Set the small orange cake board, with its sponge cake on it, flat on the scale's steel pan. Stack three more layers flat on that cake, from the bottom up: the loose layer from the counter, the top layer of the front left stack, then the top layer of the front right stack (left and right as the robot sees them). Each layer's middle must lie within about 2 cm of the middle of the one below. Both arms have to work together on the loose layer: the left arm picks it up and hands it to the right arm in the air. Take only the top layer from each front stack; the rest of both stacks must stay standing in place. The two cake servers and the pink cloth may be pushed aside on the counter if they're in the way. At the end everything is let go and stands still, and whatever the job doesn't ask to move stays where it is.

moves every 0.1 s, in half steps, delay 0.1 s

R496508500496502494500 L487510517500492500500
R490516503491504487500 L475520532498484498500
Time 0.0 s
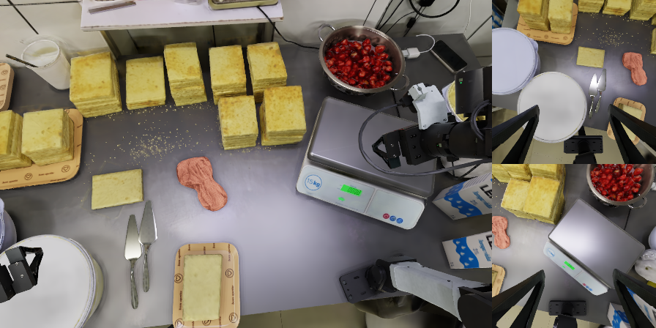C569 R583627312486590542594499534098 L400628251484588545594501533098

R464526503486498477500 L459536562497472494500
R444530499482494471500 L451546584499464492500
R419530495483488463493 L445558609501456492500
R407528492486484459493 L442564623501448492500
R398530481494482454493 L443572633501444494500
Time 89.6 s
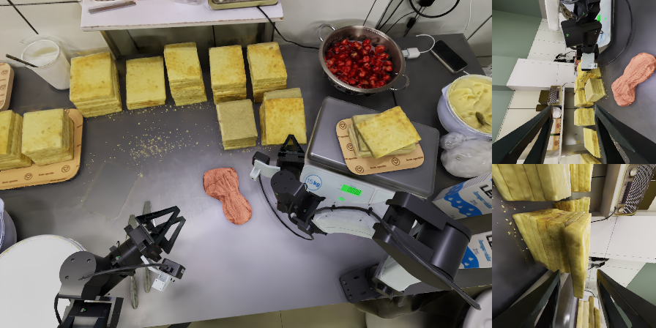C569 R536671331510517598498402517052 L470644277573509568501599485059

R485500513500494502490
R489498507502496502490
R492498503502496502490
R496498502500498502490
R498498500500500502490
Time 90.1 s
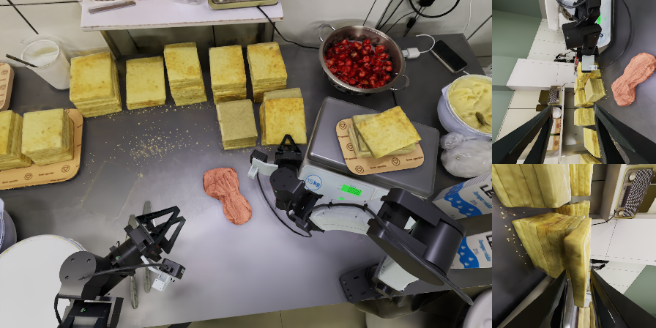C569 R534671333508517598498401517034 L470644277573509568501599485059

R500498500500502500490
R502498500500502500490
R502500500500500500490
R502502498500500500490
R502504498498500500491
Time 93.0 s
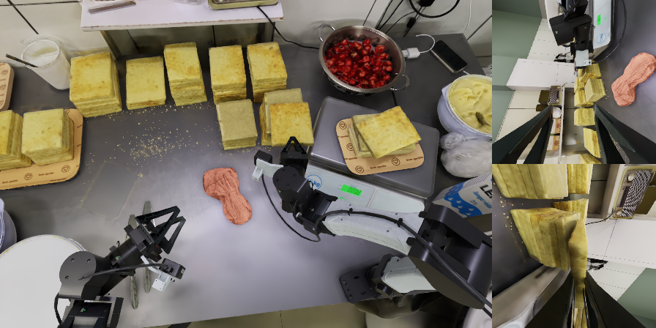C569 R536664330508521597494403522014 L470644277573509568501599485059

R525362482513522511500
R565362484515536513500
R599374488517548513500
R625394487515556509500
R638406488515560507500
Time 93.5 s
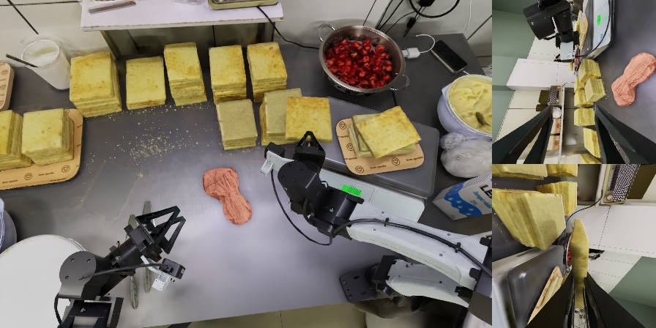C569 R546647325521522595497403523014 L470644277573509568501599485059

R641416488515562507500
R639424486515560507500
R636438488515558507500
R632450491515556507500
R614456492515550507500
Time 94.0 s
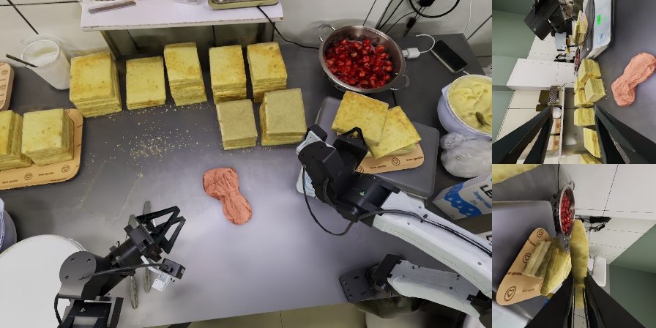C569 R572641324553524582505403525014 L470644277573509568501599485059

R598458496516542505500
R566454498520530504500
R542454502520522502500
R520450502522514500500
R510450503522510500500
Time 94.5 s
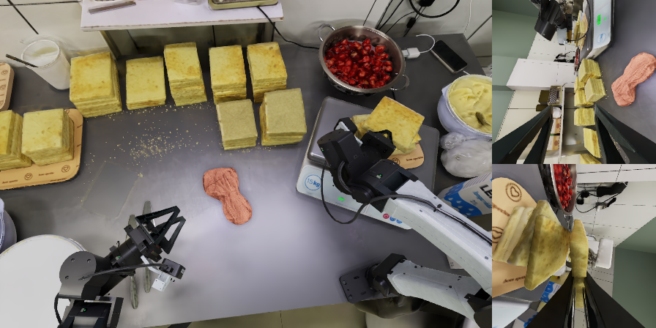C569 R588642323568526569511404525013 L470644277573509568501599485059

R506448505522508500500
R504448506522508500500
R504448506522508500500
R504450506522508500500
R503452506520508500500
R501458506518506500500
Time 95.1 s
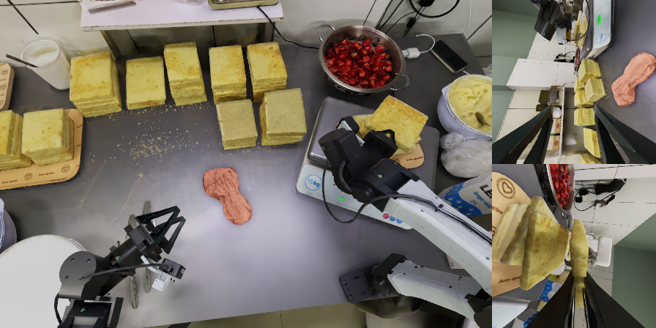C569 R589640323569524568511403523013 L470644277573509568501599485059

R500472504512504501500
R500490502
hold
hold
hold
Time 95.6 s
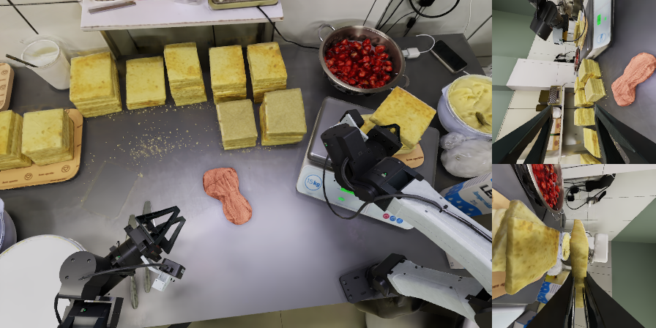C569 R589635323571519568512402515013 L470644277573509568501599485059

hold
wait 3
R496526502492498503490
R492550505486496505490
R493576507480496506500
R495600506474496506500
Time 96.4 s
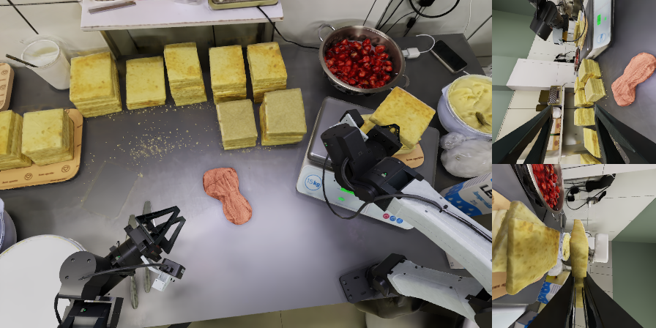C569 R589636324570520568514402515012 L470644277573509568501599485059

R496600502474496504500
R498592498476496506506
R498566498483498508514
R498550498483500509500
R498544498481500514500
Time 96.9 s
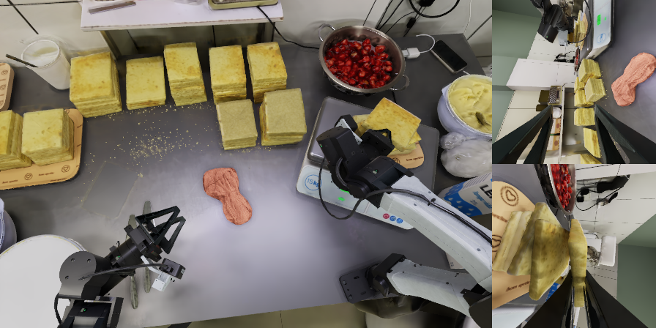C569 R589644325569527567516404522020 L470644277573509568501599485059

R496538498479498516494
R496534496478498520504
R497538492476498520506
R499540490474500520515
R499540490473500518510
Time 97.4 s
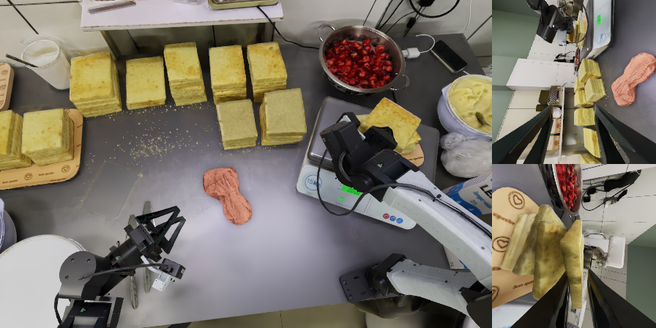C569 R589645325566537565525407527030 L470644277573509568501599485059

R501536492479500514510
R501534494483500509506
R499536494484500505500
R497532494484500505500
R496530494486500505500
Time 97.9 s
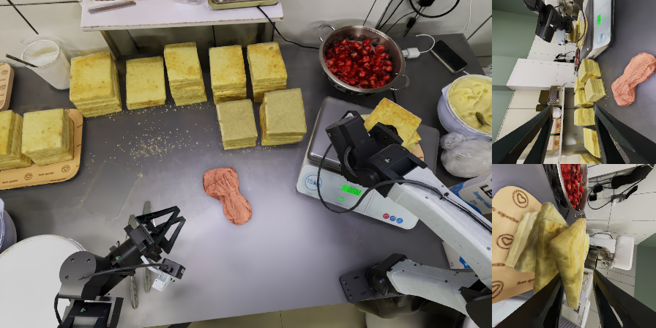C569 R590645325565543563531410530042 L470644277573509568501599485059

R496530494486500505500
R496532494486500503500
R496532494486500503500
R498528496490500503500
R498516496494500503500
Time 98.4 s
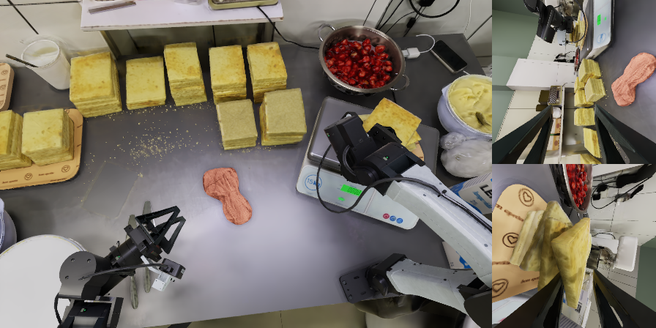C569 R589647324564546561532411533042 L470644277573509568501599485059

R500508498
R500506498
hold
hold
R495500488500500496500
R490498479499502494500
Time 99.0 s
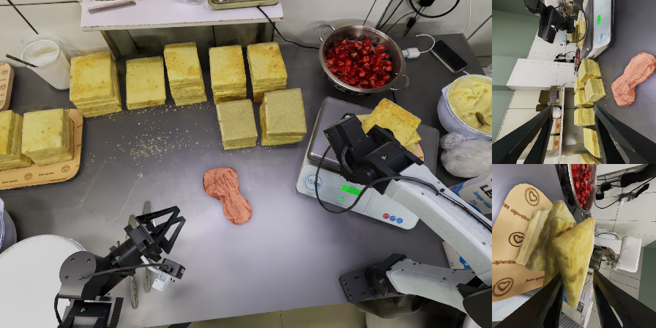C569 R589648324564548560533412535042 L470644277573509568501599485059

R485494469501502492500
R479486464503502492500
R477478462505504492500
R479476462505504492500
R479464462503502490500
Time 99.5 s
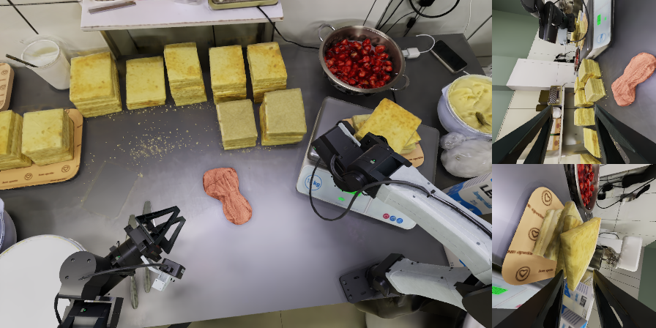C569 R584649319564549560533413536042 L470644277573509568501599485059

R481450463503502490500
R472438474507494493500
R464438483510486495500
R445452485509460493500
R425462488511440493500
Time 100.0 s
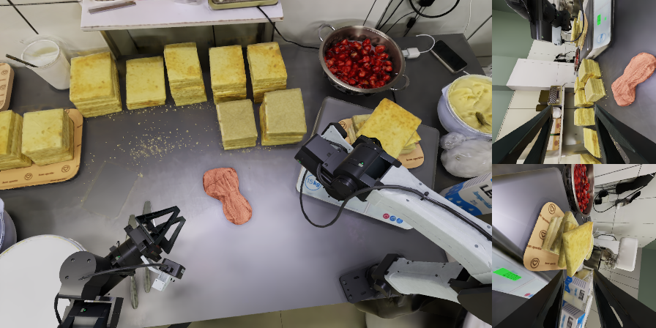C569 R576642314560548564533412536042 L470644277573509568501599485059

R414462479515426491500
R408462478519422490500
R416468479519432488500
R428476480519442486500
R447486486513460491500
